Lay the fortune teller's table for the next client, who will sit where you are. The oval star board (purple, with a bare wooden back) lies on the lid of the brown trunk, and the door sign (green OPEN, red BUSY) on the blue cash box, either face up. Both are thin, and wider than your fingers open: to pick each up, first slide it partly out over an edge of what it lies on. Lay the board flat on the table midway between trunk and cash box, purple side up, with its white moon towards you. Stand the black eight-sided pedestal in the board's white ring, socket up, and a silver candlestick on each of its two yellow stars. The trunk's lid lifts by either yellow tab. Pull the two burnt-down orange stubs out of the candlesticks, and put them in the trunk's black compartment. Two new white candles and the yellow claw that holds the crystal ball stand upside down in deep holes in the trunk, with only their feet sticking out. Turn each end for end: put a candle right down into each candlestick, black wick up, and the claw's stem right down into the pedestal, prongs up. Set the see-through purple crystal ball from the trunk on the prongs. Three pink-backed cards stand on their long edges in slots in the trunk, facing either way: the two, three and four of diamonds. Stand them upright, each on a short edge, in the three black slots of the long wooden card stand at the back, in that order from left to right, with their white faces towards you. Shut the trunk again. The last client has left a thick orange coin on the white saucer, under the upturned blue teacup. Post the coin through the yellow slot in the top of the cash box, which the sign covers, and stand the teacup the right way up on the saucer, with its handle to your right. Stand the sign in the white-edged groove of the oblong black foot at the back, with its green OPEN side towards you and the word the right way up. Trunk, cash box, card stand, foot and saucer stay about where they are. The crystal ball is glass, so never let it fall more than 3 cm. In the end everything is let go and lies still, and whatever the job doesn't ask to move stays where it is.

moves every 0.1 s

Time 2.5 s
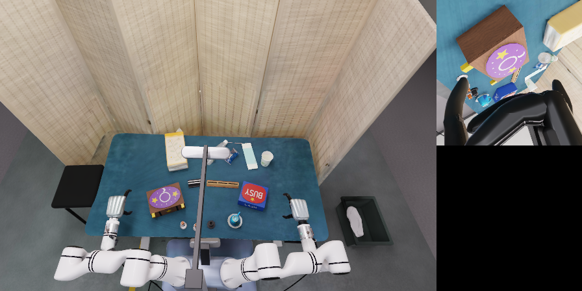C556 R589805359435566537505455589102e606734282 L384804364562565544494448585099e366738285

L507502499499499501492
L514504499499498501492
L527506497498497500485
L534508497498497500489
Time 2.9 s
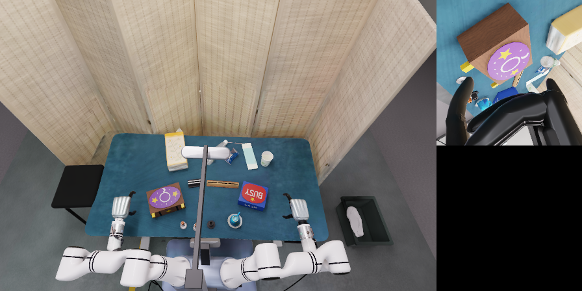C556 R589805359435566537505455589102e606734282 L391806364558569544494450586085e367740285

L532507497499498499500
L530507497500498499489
L533508497501499500488
L534508496501500499495
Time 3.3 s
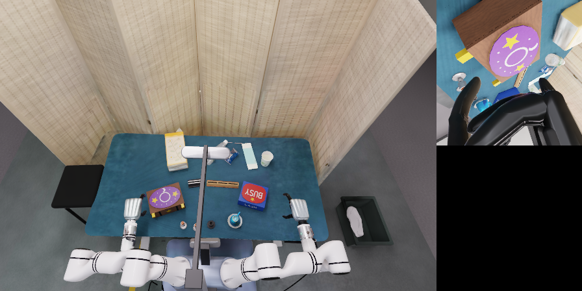C556 R589805359435566537505455589102e606734282 L403809363556570545493450586070e369749285

L534508496503501499494
L535509496504502499493
L534510496504503499500
L531510496505504499500
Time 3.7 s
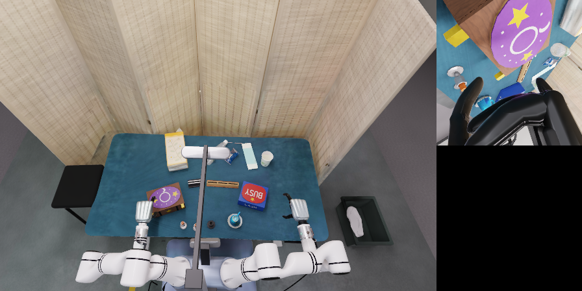C556 R589805359435566537505455589102e606734282 L417812362558567547496445583063e375760285

L528511497505504499500
L524510497505504499500
L516506498503503499500
L510508499502501500500
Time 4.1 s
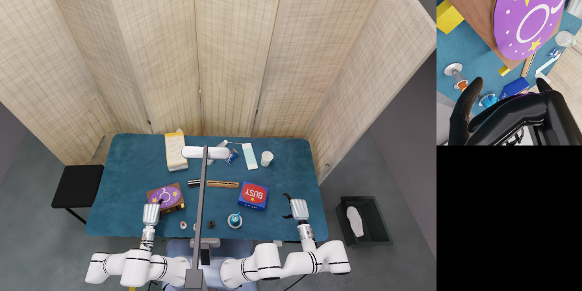C556 R589805359435566537505455589102e606734282 L425816361561564547499441581063e380768285

L507510500502501500500
L506510500
L504508500501501500500
L504507500
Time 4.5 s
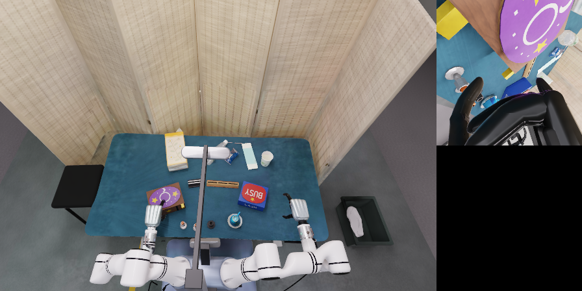C556 R589805359435566537505455589102e606734282 L427820361561563548500440580063e383771285

L503504500
L502504500
L501505500
L501507500
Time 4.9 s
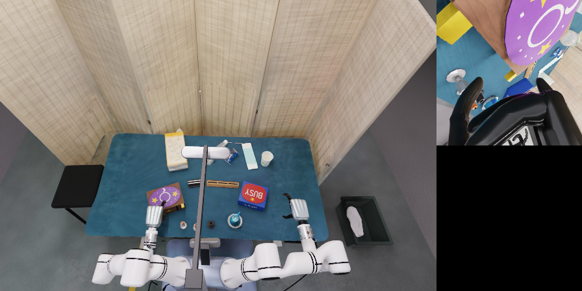C556 R589805359435566537505455589102e606734282 L427822361562563548500439580063e384772285

L501504500
hold
hold
hold
L499504503
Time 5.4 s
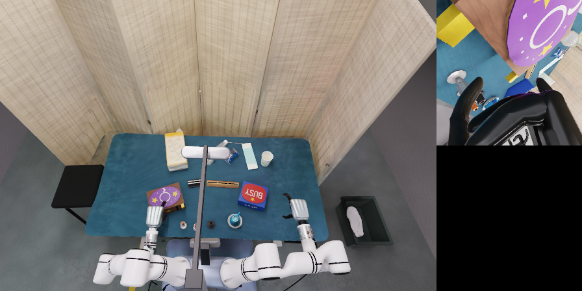C556 R589805359435566537505455589102e606734282 L427823361562563548500439580063e385774285

L498509506
L498516511501500500500
L498520514
L498520513
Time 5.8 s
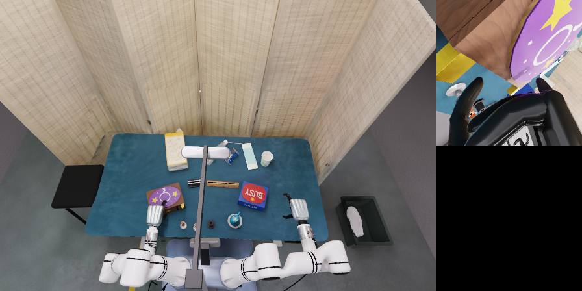C556 R589805359435566537505455589102e606734282 L426829365562562548500439579063e389777286

L498517510
L499513506
L499509504
L501505499
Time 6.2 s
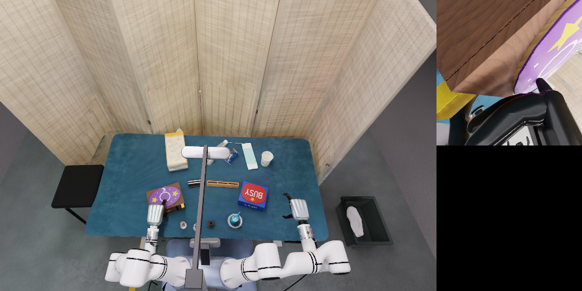C556 R589805359435566537505455589102e606734282 L426833367562561549500438578063e393780287

L502504494
L504504487
L506504483
L505504488
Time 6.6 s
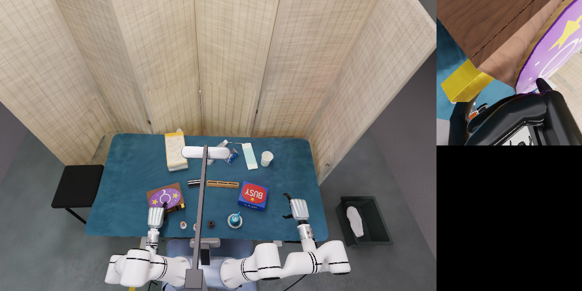C556 R589805359435566537505455589102e606734282 L427833363562561549500437578063e394780285

L504504490
L504504489
L505504488
L504504491
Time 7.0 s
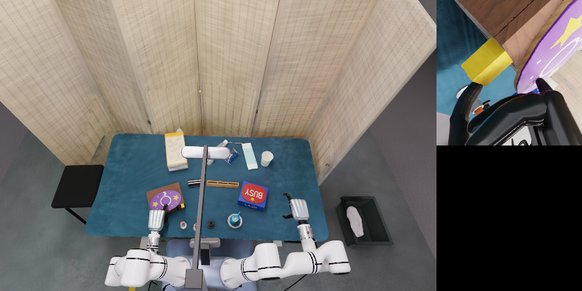C556 R589805359435566537505455589102e606734282 L428833359562561549500437578063e394780283

L503503493
L503502492
L503502491
L502502494
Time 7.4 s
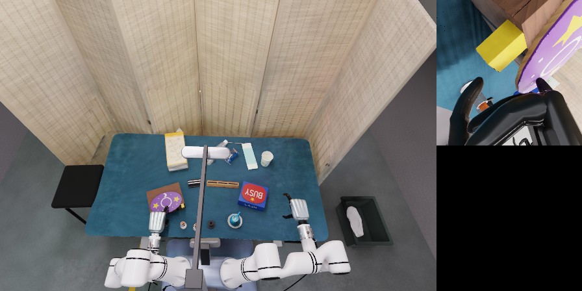C556 R589805359435566537505455589102e606734282 L429833357562562549500438578063e394780282

L501500497
L500499498
hold
hold
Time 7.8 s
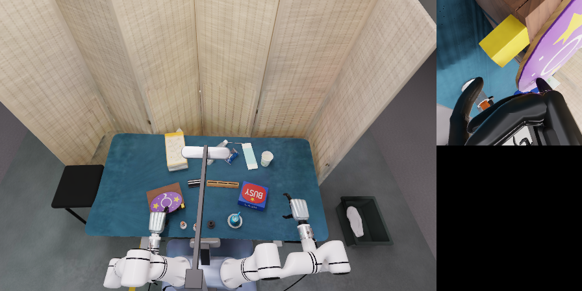C556 R589805359435566537505455589102e606734282 L429833356562562548500438579063e393780282

hold
hold
L500499501
L501499503
L501498507500500499486
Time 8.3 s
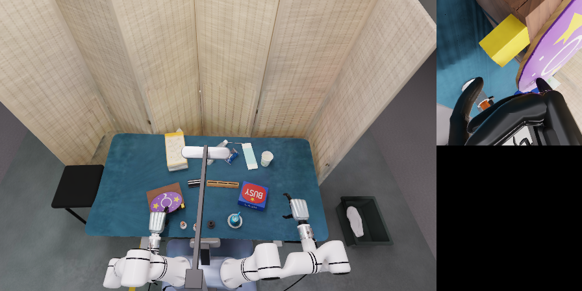C556 R589805359435566537505455589102e606734282 L430832357562562548500439579059e393780282

L501496510500500499486
L501496511500500500484
L501497511500500501491
L501498509
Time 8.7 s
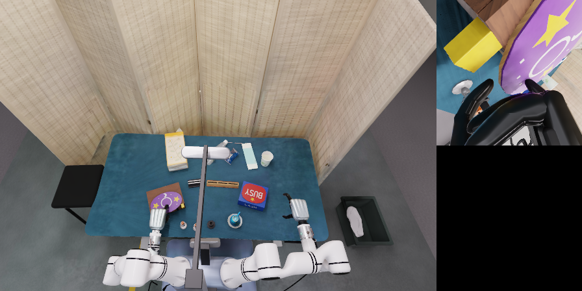C556 R589805359435566537505455589102e606734282 L430831361562562548500439579038e392779284

L501498507500500500491
L501498508500500500490
L501498508
L500498507
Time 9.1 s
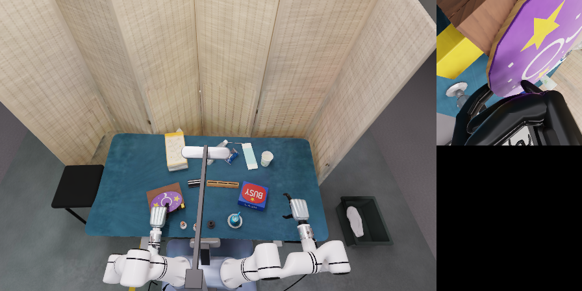C556 R589805359435566537505455589102e606734282 L430831363562562548500439579028e392779286

L500498506
L500498504500500500475
L501499502500500499475
L500501501500500500486
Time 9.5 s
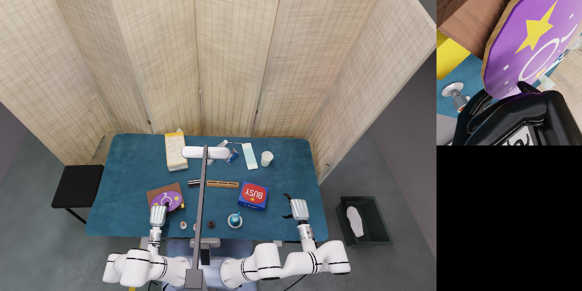C556 R589805359435566537505455589102e606734282 L430830364562562549500438579019e392779286

L500501501500500500486
L500501501500500500486
hold
hold
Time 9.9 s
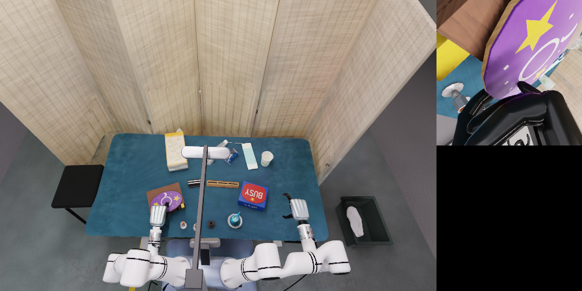C556 R589805359435566537505455589102e606734282 L430830364562562549500438578019e391778286

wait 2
L500496499
L501491498
L501481496
L502473494500500500488
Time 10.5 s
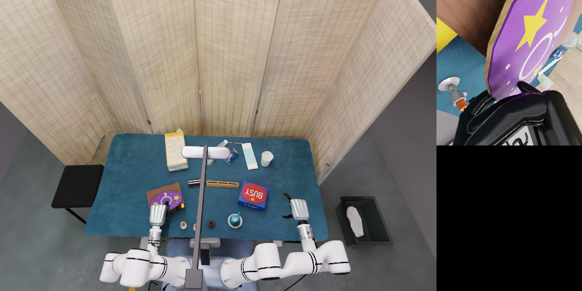C556 R589805359435566537505455589102e606734282 L431824364561562549500438579013e389776287

L503472494501503499490
L504475495502506498493
L505481499505510499495
L509486502507515498495
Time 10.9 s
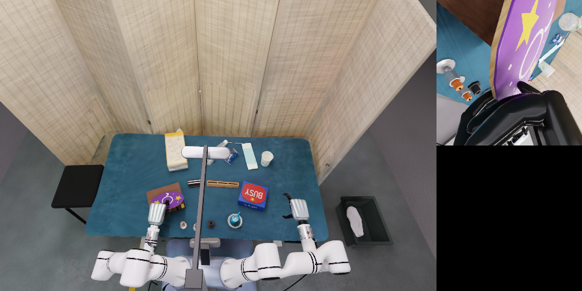C556 R589805359435566537505455589102e606734282 L433817362568559543506436576010e383771289

L509491504507518500495
L509492504507519502495
L510492504506519503495
L511492504504520504495
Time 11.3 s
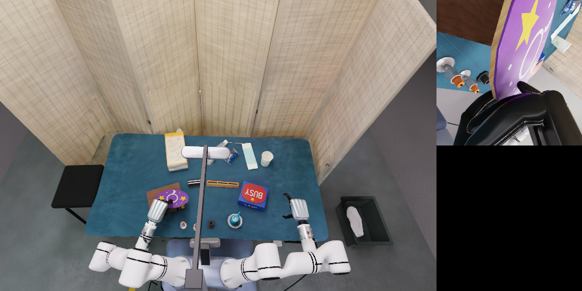C556 R589805359435566537505455589102e606734282 L437815364578557528526431568010e381766296

L510492504502519504495
L508494503501517505495
L507495502501513504495
L507495502499511504495
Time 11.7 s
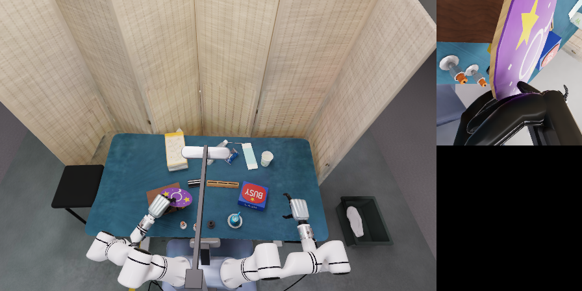C556 R589805359435566537505455589102e606734282 L440813366578561511543434561010e380760304

L507495501498511503495
L507495501498512503495
L505496501499510503495
L504496501499508503495
